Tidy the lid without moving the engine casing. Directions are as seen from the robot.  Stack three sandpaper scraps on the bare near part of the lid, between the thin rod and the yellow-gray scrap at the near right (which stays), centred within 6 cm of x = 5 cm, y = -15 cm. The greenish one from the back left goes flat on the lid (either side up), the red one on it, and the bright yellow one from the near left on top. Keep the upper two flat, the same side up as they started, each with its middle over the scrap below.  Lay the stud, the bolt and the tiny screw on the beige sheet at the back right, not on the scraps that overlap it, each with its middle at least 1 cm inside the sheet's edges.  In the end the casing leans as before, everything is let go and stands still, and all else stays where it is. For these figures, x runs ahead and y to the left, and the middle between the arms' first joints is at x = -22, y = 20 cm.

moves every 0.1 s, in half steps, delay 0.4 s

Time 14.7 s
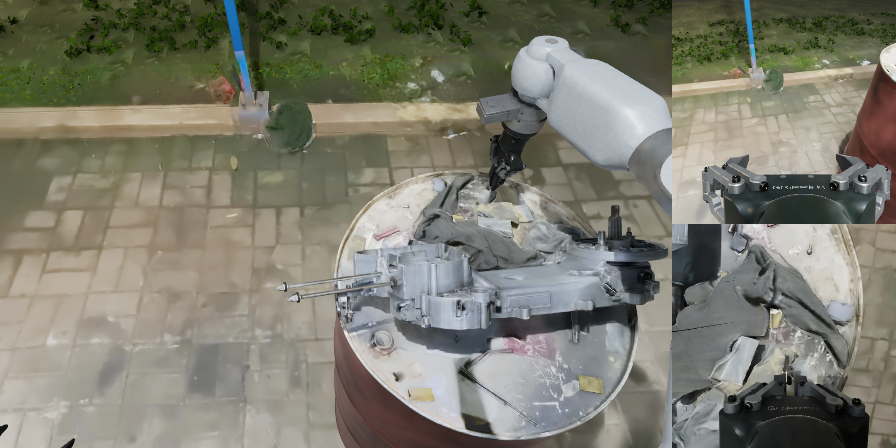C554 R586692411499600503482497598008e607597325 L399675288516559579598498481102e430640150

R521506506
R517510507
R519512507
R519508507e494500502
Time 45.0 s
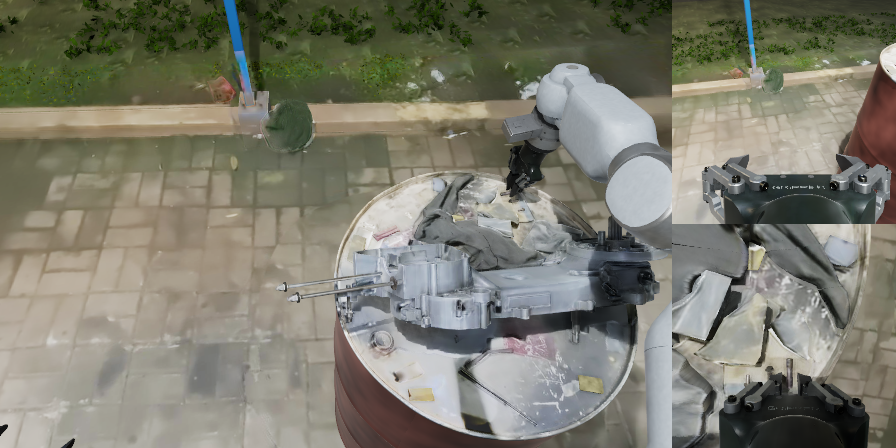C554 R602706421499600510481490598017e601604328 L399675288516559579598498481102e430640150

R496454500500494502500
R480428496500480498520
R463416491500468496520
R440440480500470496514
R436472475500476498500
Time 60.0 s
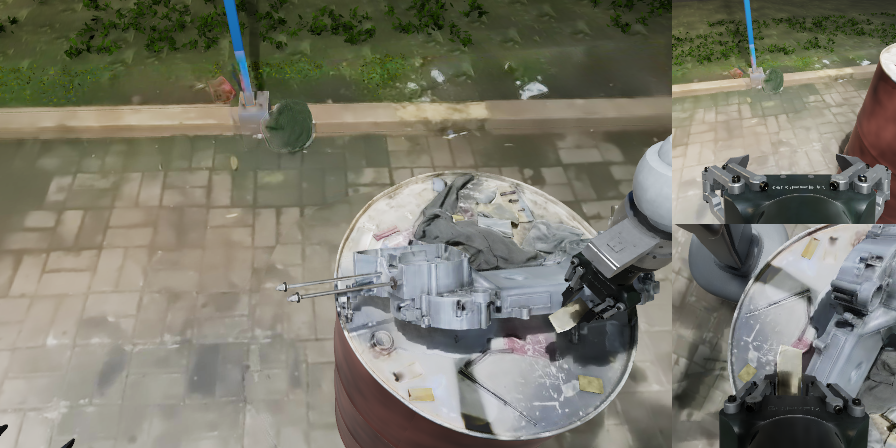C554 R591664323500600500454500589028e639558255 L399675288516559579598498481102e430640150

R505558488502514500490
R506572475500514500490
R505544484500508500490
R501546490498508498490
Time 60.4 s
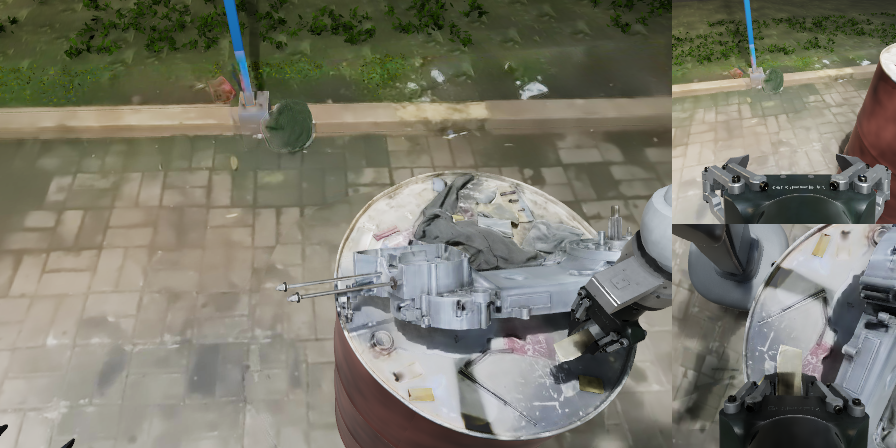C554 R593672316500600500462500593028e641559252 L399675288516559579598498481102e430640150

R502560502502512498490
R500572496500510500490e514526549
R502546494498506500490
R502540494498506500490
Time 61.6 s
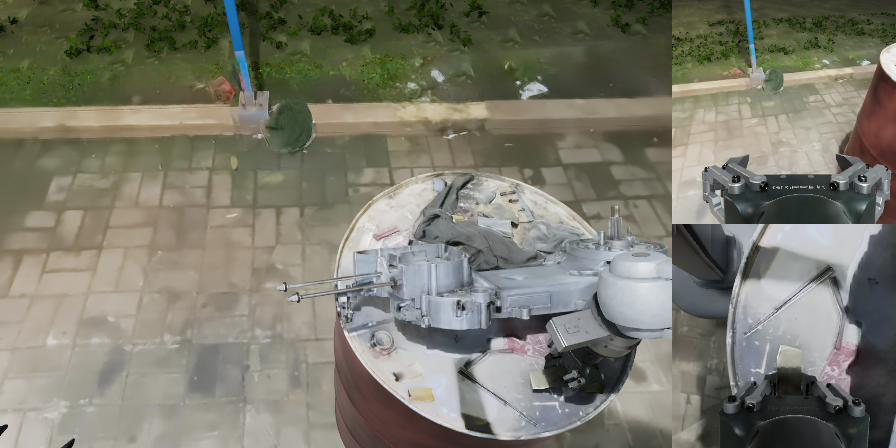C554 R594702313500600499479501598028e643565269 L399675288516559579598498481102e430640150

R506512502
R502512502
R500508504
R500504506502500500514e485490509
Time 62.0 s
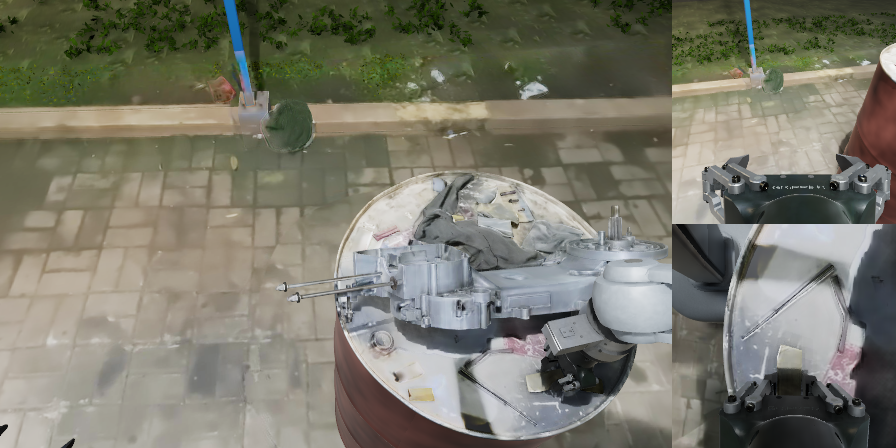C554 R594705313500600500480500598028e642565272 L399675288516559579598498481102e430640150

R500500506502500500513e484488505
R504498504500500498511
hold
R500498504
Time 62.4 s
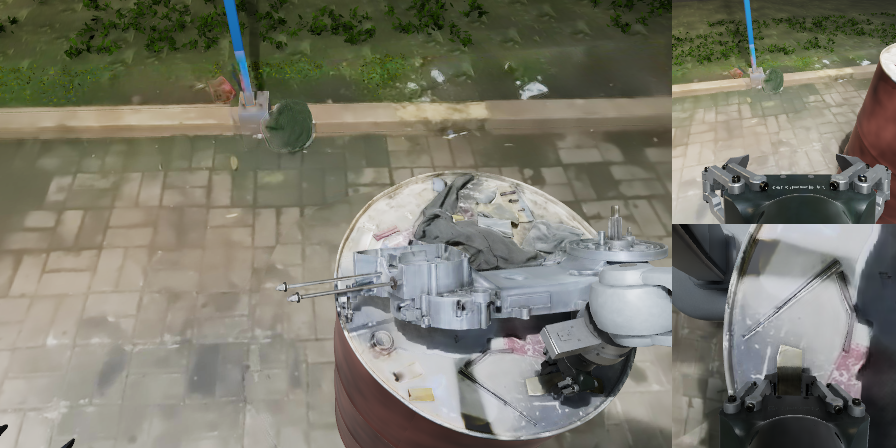C554 R594707313499600500480500598029e640564275 L399675288516559579598498481102e430640150

R498498504
R498498504
R498498504
R498498504
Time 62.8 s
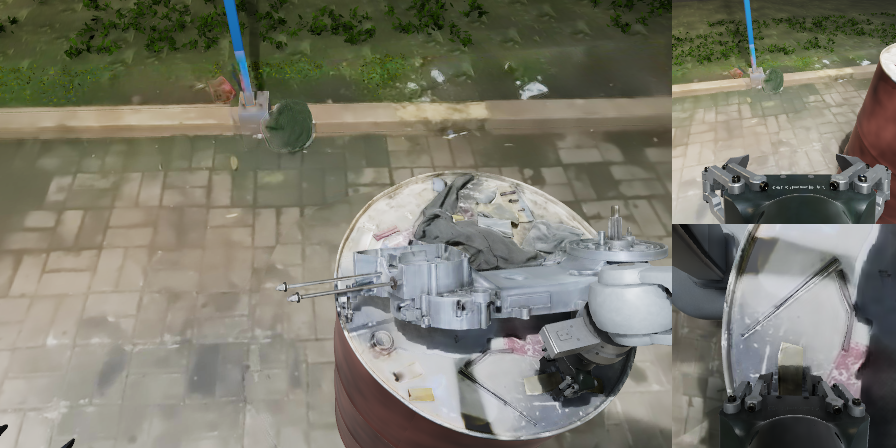C554 R594707313500600499480501598040e638562274 L399675288516559579598498481102e430640150

R498498504
R500498504
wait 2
R500478502
R500458502
R500428502502498500494
R500406500502496500494
R500392506504496500500
R501388508502496500500
R498390526502494500500
R491392545504494500500
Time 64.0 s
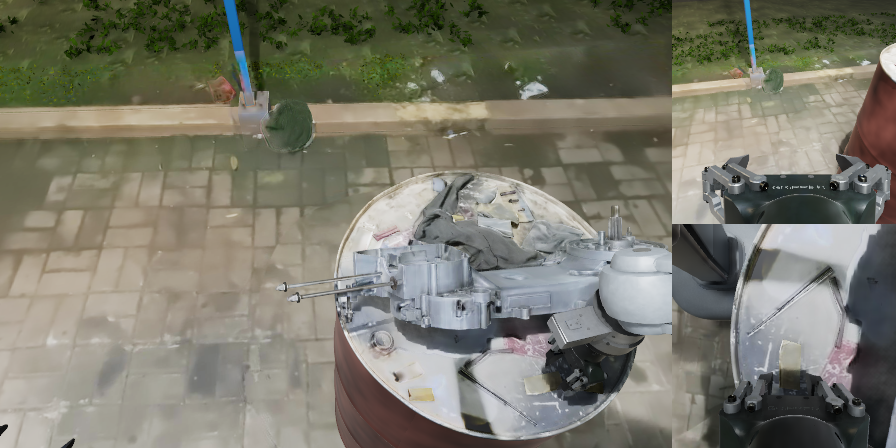C554 R594693312500600499479501598036e636557264 L399675288516559579598498481102e430640150

R483412571504494500500e491494509
R479430594504494502500e487496545
R477462590502494502500
R480482582
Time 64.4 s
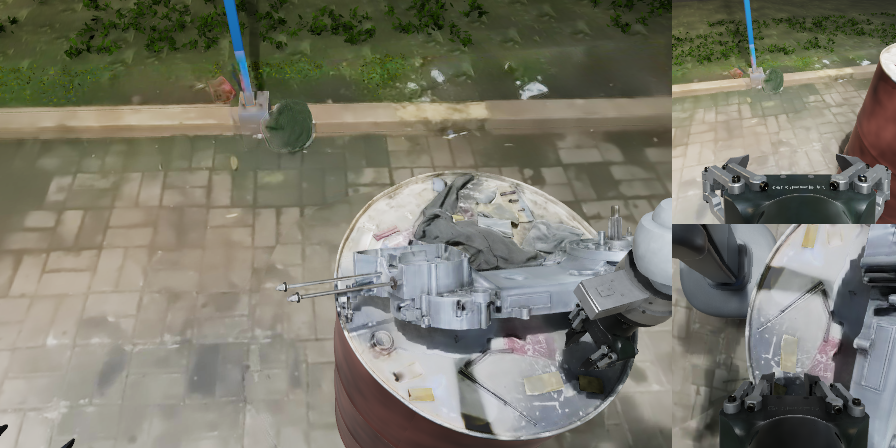C554 R593671315500600498476502597035e632551253 L399675288516559579598498481102e430640150

R481492572
R490496547502498500500
R488498547
R482500559500496500500
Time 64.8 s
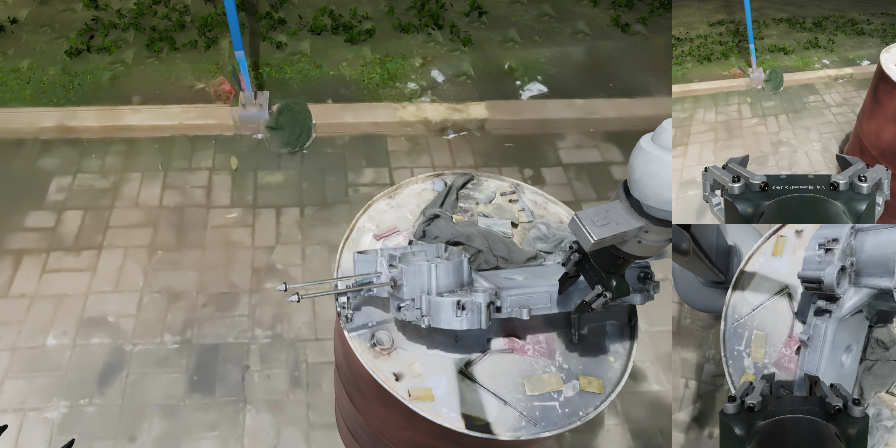C554 R588662334500600500472500596035e628550261 L399675288516559579598498481102e430640150

R479500572
R488500547
R484502547500498500500
R476504558500496500500
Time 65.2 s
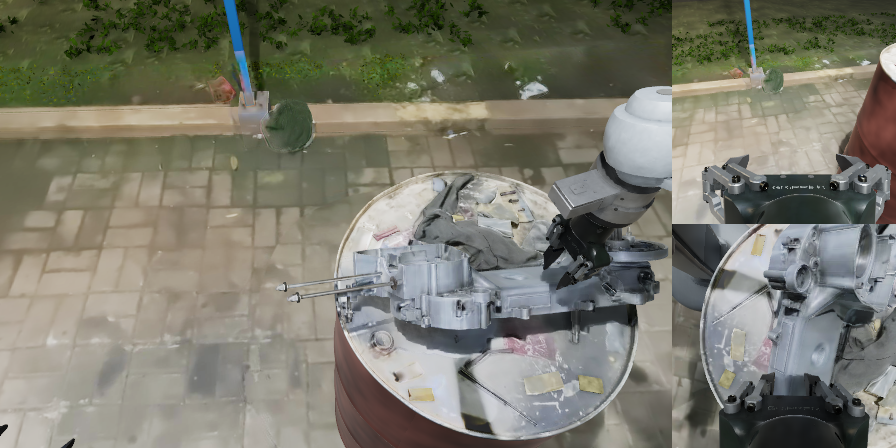C554 R585662345500600500470500596035e623550271 L399675288516559579598498481102e430640150

R471504568
R481502544
R477504542500496500500
R468508553
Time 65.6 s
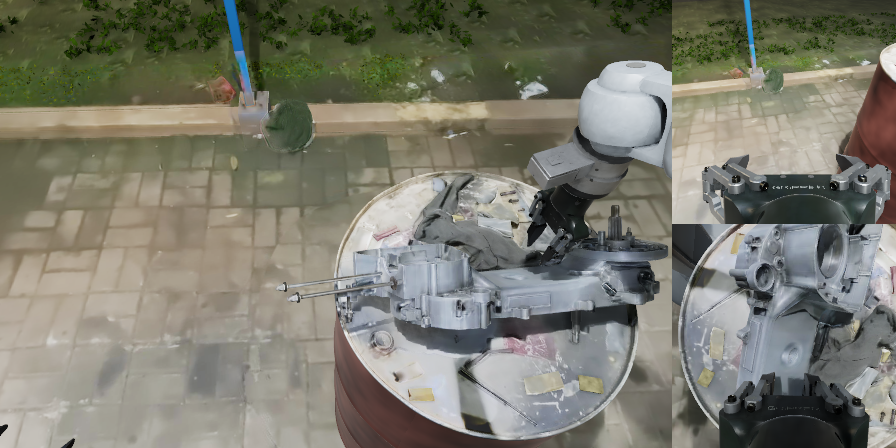C554 R582662354500600500469500595035e618551280 L399675288516559579598498481102e430640150

R461512563500496500500
R477508542
R473508538
R461512545500496500500
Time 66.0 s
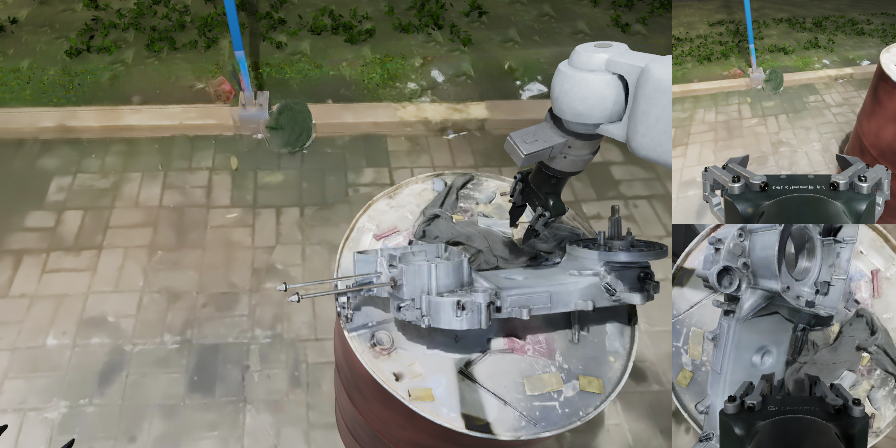C554 R577663364500600500467500595035e612553289 L399675288516559579598498481102e430640150

R450518554
R469512534
R468512532500498502500
R455516540500496502500
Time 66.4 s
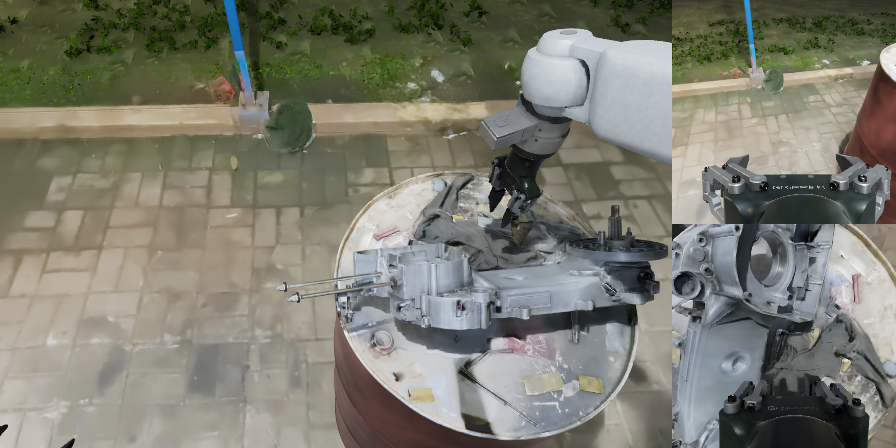C554 R570665373501600500465500594035e605557298 L399675288516559579598498481102e430640150

R445522544
R464514527
R464516527500498500500e482528527
R452520532e475538536
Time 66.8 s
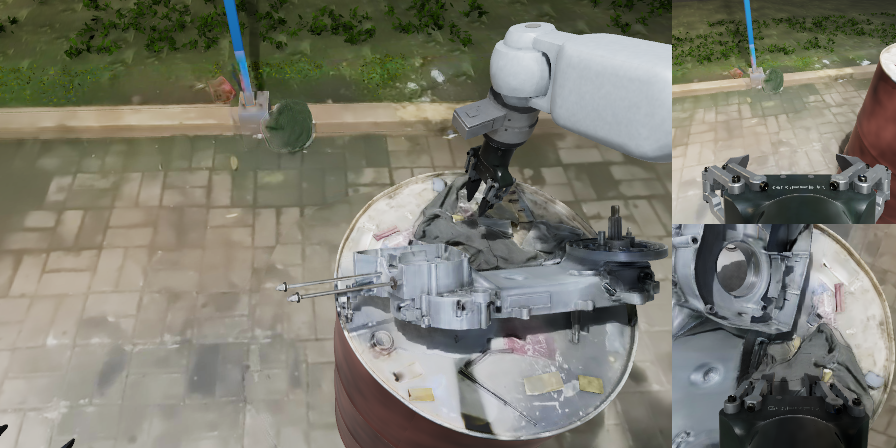C554 R562668381500600500464500593035e598561306 L399675288516559579598498481102e430640150

R440528535500496500500
R464516525
R465524521
R456534523502498500500
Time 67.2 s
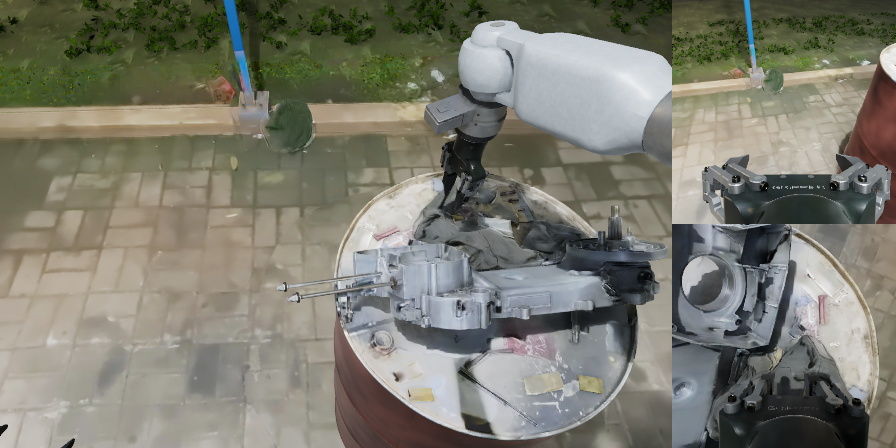C554 R553672387500600499462500593035e591567312 L399675288516559579598498481102e430640150

R444546522e471552534
R465528515e490540525
R471534508500498502500
R473544508
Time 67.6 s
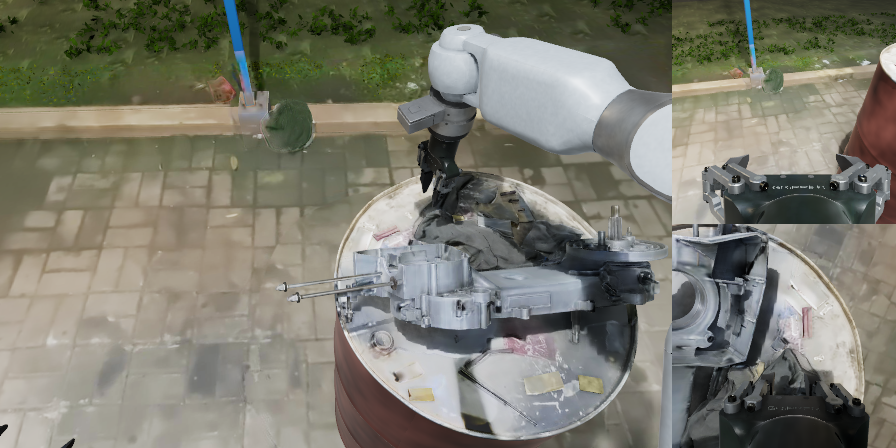C554 R544678392500600500460500592035e585573318 L399675288516559579598498481102e430640150

R470552502498498498500
R476542502498498498500
R486520505e507526512
R492516503e517522511
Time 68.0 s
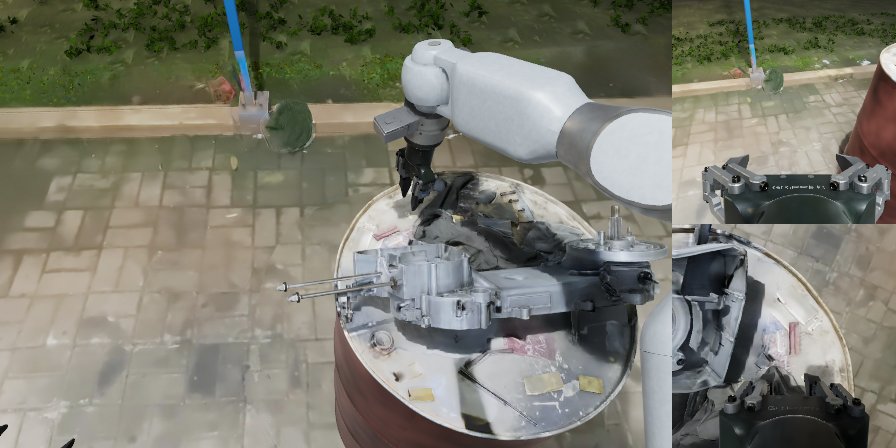C554 R536686394500600501459499591035e581581322 L399675288516559579598498481102e430640150

R490520499
R492522499500500500500
R496518498
R496516498
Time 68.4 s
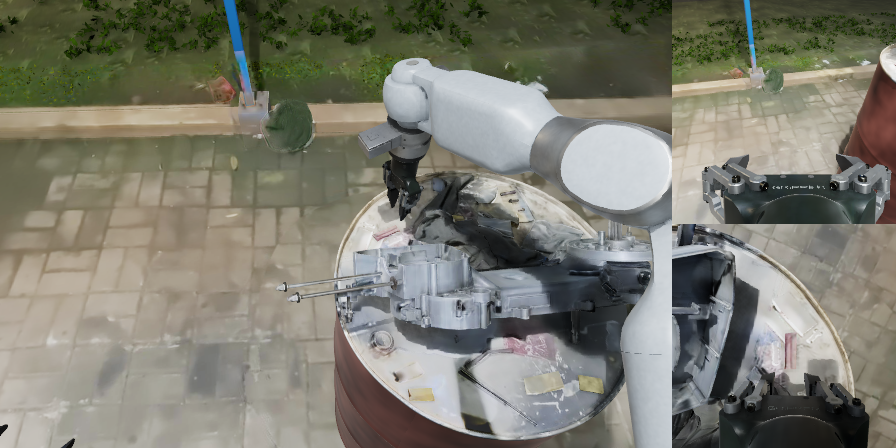C554 R533692394501600500458500591035e579586325 L399675288516559579598498481102e430640150

R498514498e513516507
R496514498500498500500e515518507
R494514496
R498512498
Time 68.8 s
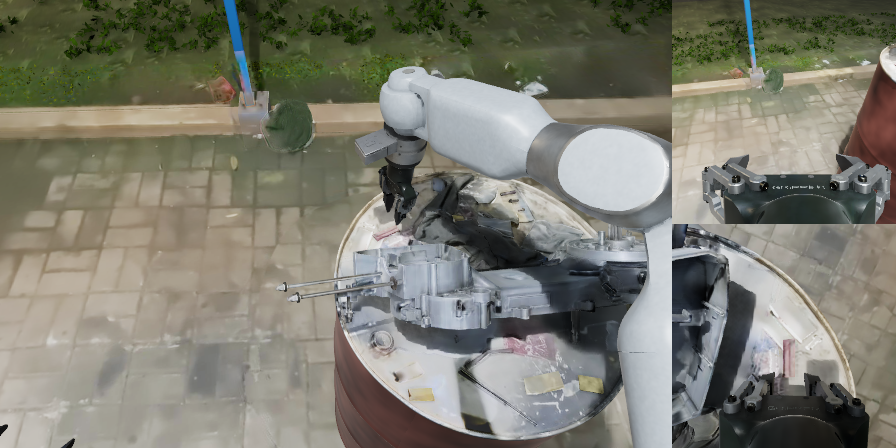C554 R531695394500600500458500591035e579589326 L399675288516559579598498481102e430640150

R500506500
hold
hold
hold
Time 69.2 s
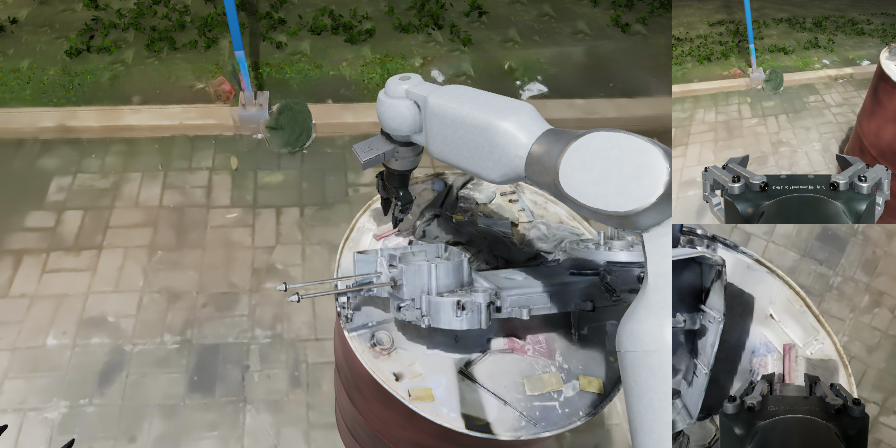C554 R530698394500600500457500590035e580591327 L399675288516559579598498481102e430640150

R502516500
R502528500502502500500
R502530498
R504522498
R504518502e511522507
R504518502e513524507
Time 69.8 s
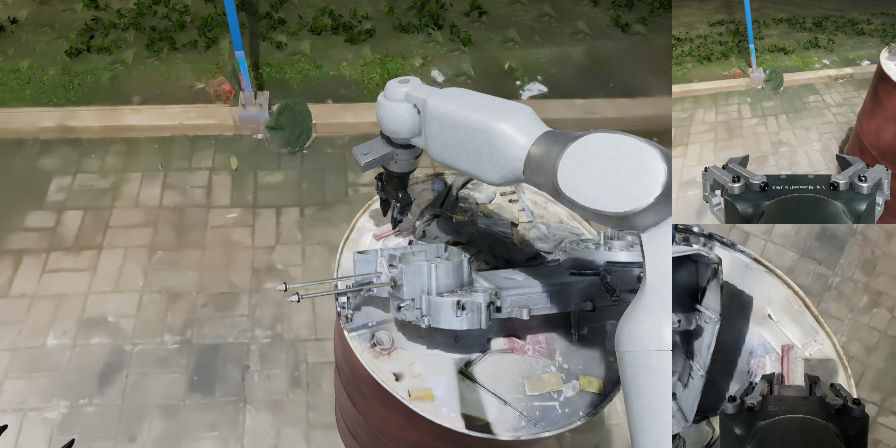C554 R530701394500600501457499590035e580593328 L399675288516559579598498481102e430640150

R498514498
R500510500
R502510502
R502510502
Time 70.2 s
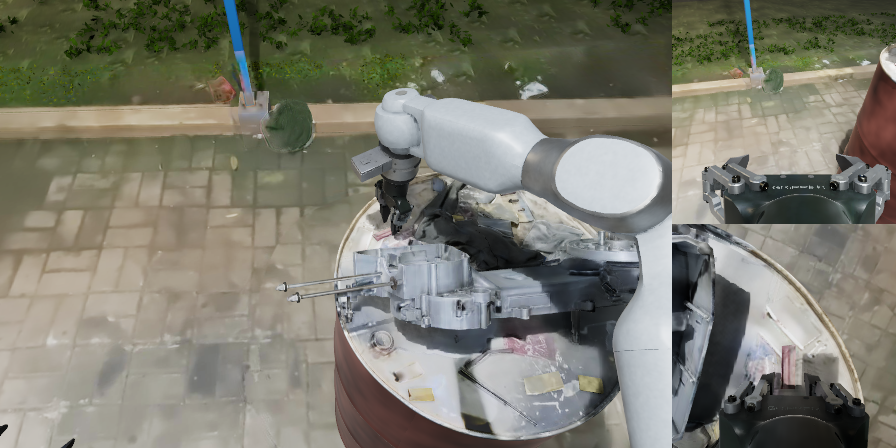C554 R530705394500600501457499590035e581596328 L399675288516559579598498481102e430640150

R504508502
R504504504500502500466e508516503
R502504504500502500466e510518505
R500504500498502500477
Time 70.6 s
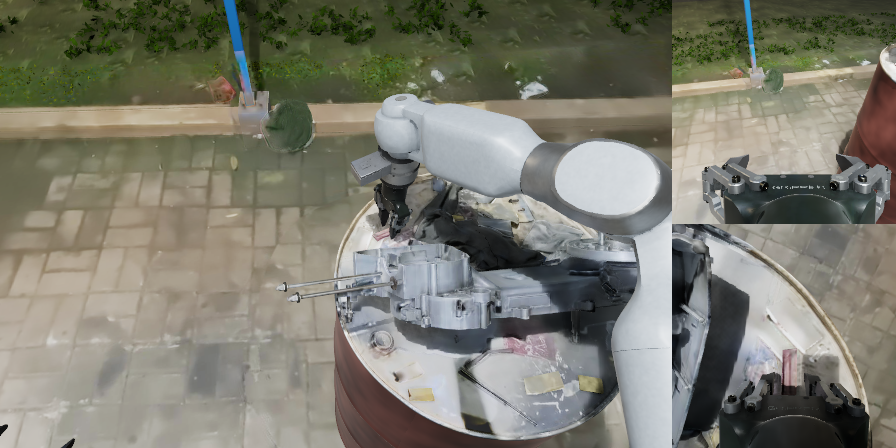C554 R530707393500600500457500590035e582598329 L399675288516559579598498481102e430640150

R500502500500500500485
R502502500500500500485
R502502498500500500485
hold
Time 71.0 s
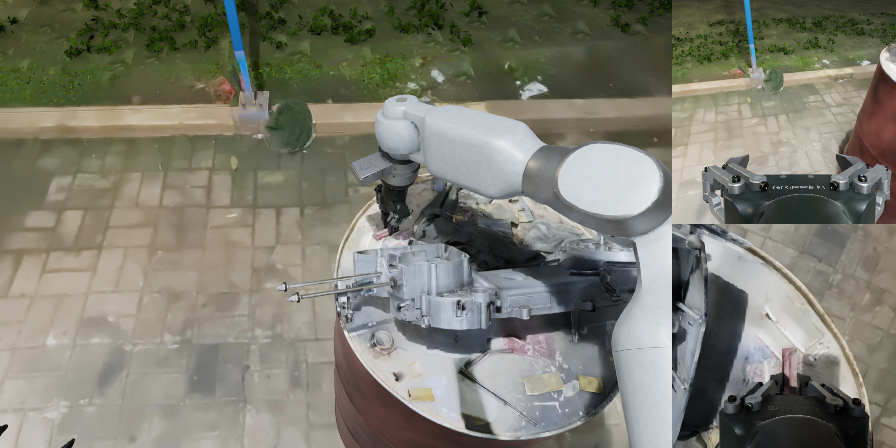C554 R530708394500600500458500591016e583599330 L399675288516559579598498481102e430640150

hold
hold
hold
hold
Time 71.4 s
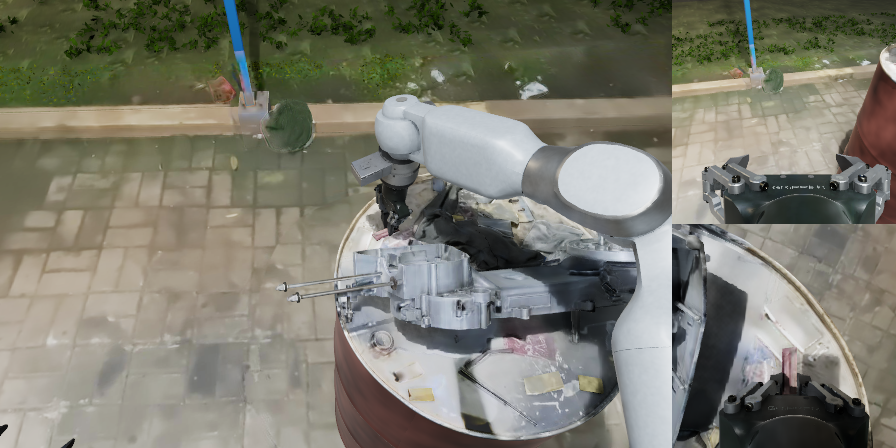C554 R530708394500600501457499590016e583599330 L399675288516559579598498481102e430640150

R502482500
R502460500
R513424509500502500490
R523400514502504500490
R537390511502506502490
R548392502
R565408485502504502490
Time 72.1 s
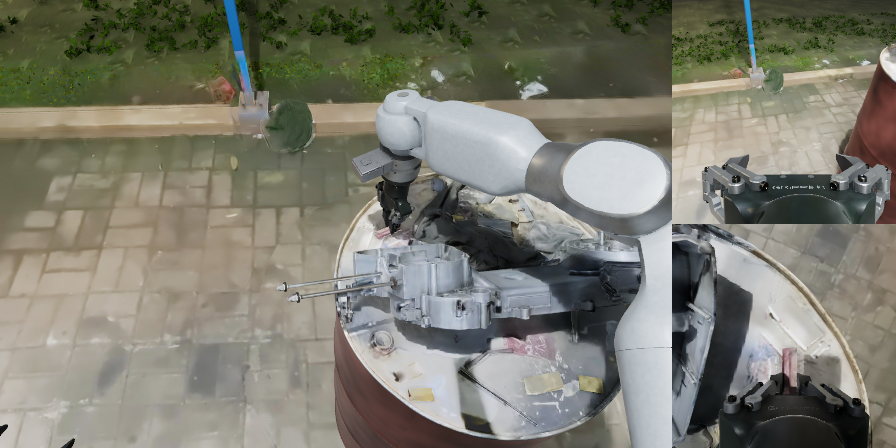C554 R533698393501600499458501591016e586594328 L399675288516559579598498481102e430640150

R574420472502504502490
R574444464
R564462465500504500490
R559472463
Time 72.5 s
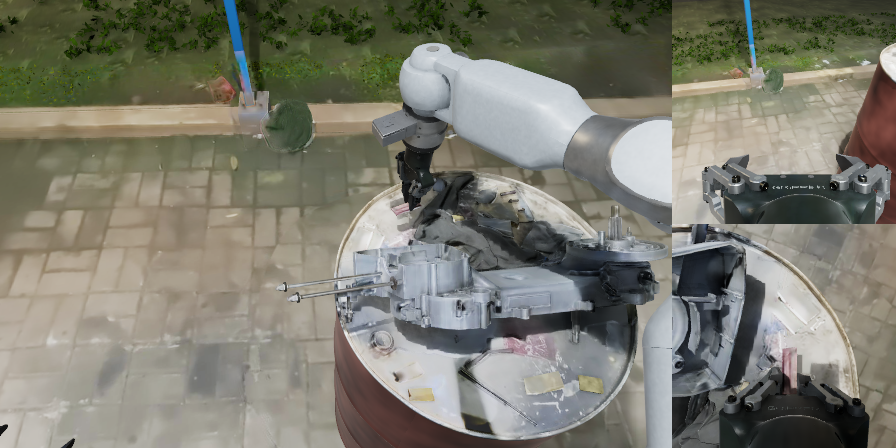C554 R541680393500600500461500592016e593585323 L399675288516559579598498481102e430640150

R541482479e522464470
R538482475502502498490e520460466
R549478464
R557474460500504500490
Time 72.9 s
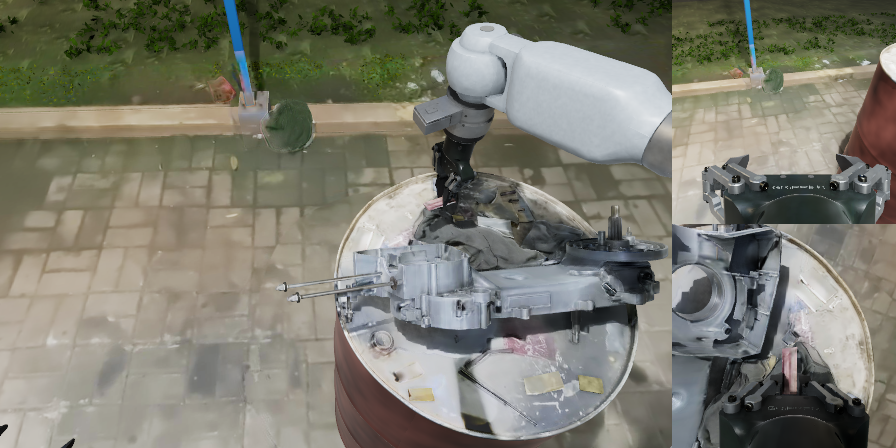C554 R556671385499600500464500593016e607576315 L399675288516559579598498481102e430640150

R538484473
R536486469e523470462
R541482455502502500490e528464450
R552478450
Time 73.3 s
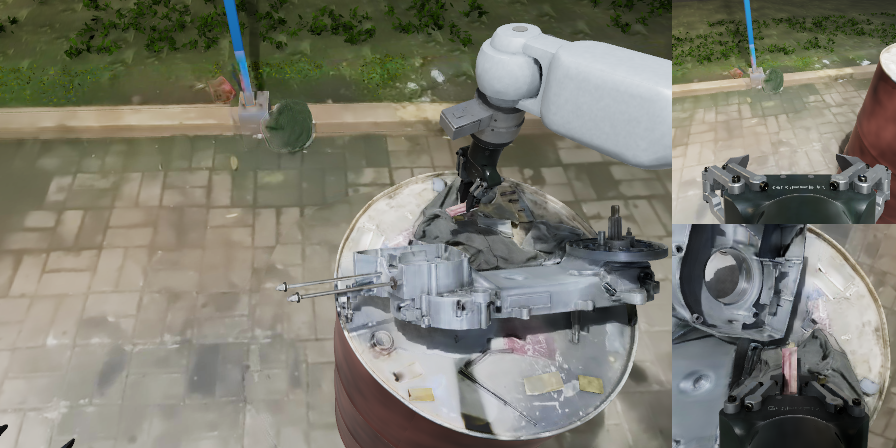C554 R564668379500600500465500594016e613571309 L399675288516559579598498481102e430640150

R531486466
R529490462500502500490
R534488449500504498490e528478450
R542486441e532474439
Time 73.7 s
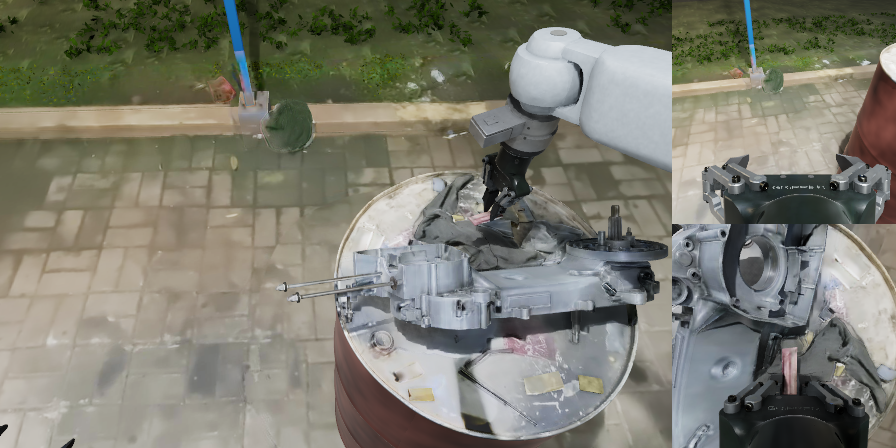C554 R572665371500600500466500594016e620566300 L399675288516559579598498481102e430640150

R525490460
R521494458500504502490
R526494444
R531494433e531486435
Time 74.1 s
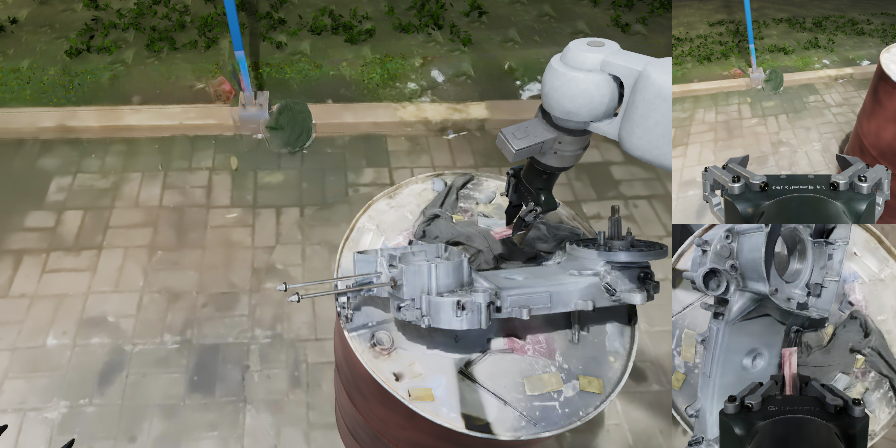C554 R579663361501600500468500595016e627564291 L399675288516559579598498481102e430640150

R519496456e509480455
R517496455500502498490
R518496441
R521498430500502500490
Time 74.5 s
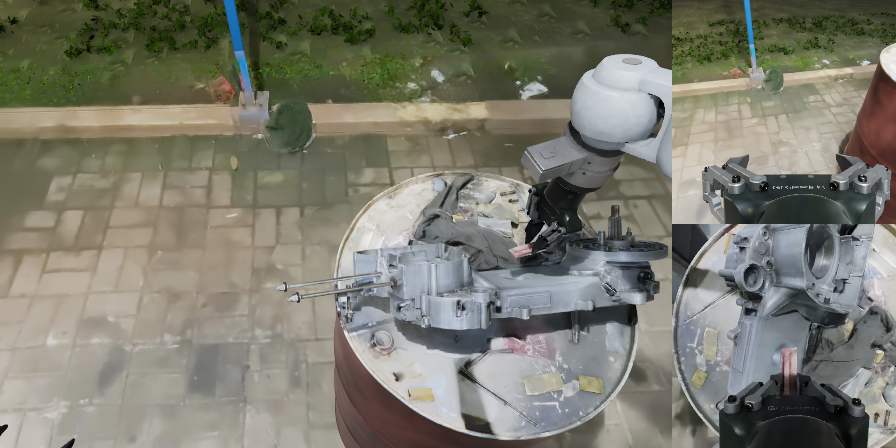C554 R584662350500600500470500595016e633562282 L399675288516559579598498481102e430640150

R515498455
R515502455500502502490e508490451
R520504442502504500490e511490437
R523506430
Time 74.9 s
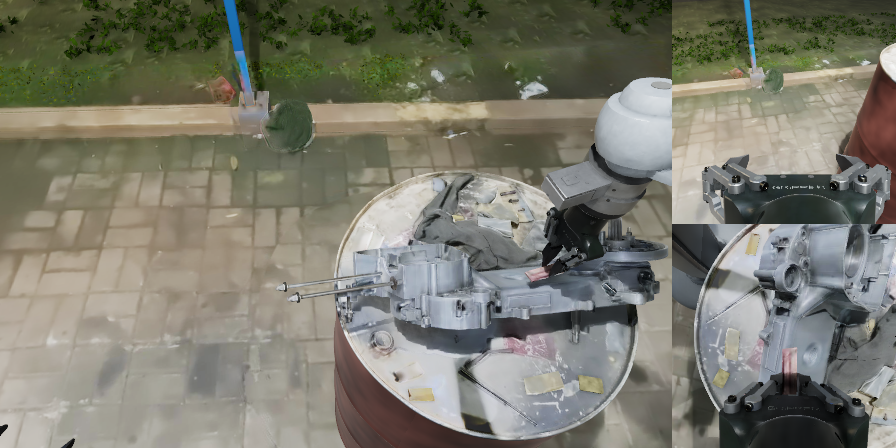C554 R587662338500600500471500596016e637560270 L399675288516559579598498481102e430640150

R513504455
R511518459500504500490
R516532453e505496458
R516542441498504502490e504496452
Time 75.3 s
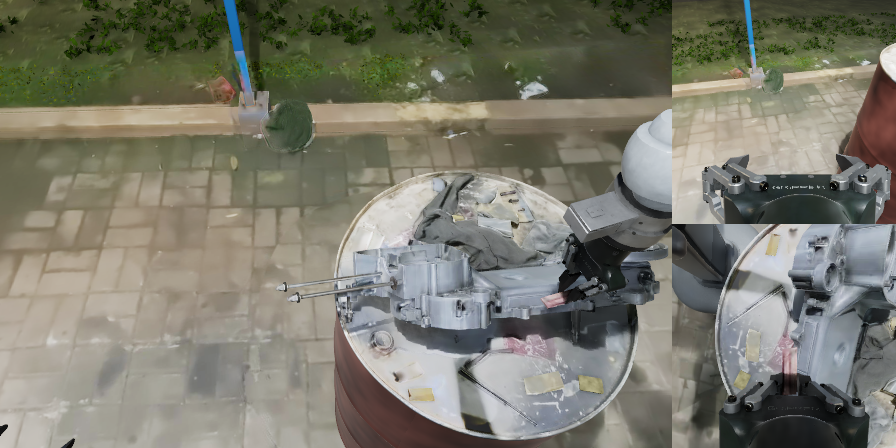C554 R591663328501600500473500596016e641560261 L399675288516559579598498481102e430640150

R511524461
R506536475
R505556484502502500490
R506570473
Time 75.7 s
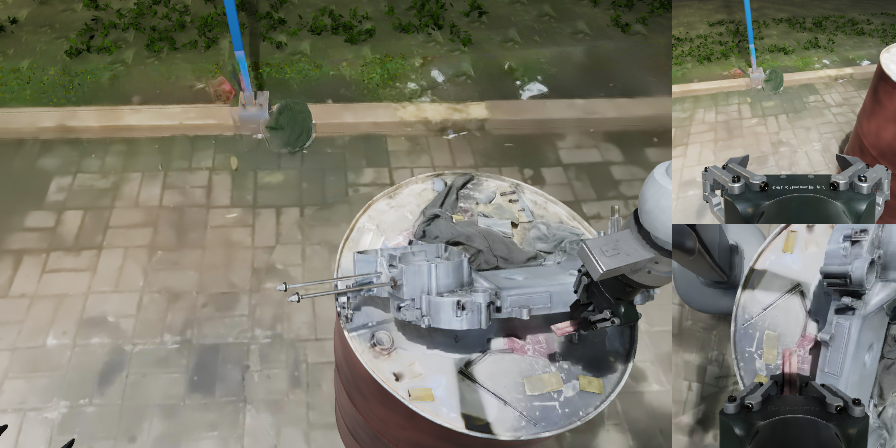C554 R593668318500600500476500597016e644561254 L399675288516559579598498481102e430640150

R505544482
R503546490498504500490e494496523
R502562502e491498539
R503572492
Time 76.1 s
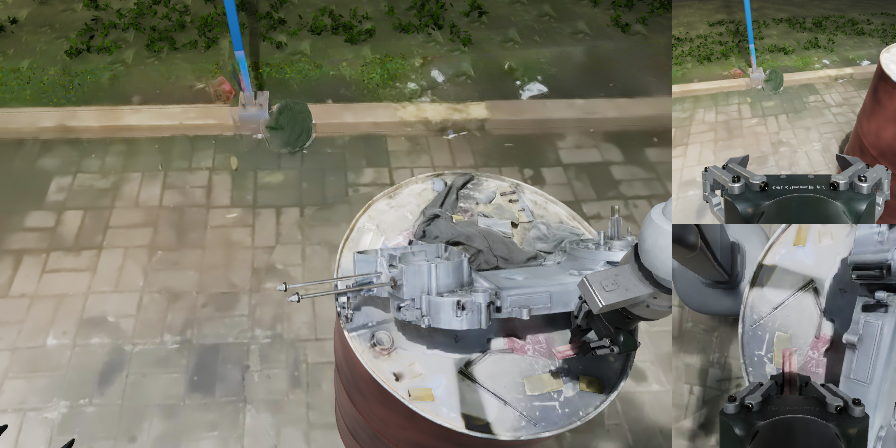C554 R595678314500600501477499597016e645562253 L399675288516559579598498481102e430640150

R502548494
R502540496498504500490
R502542502e489498535
R502542498e483494535
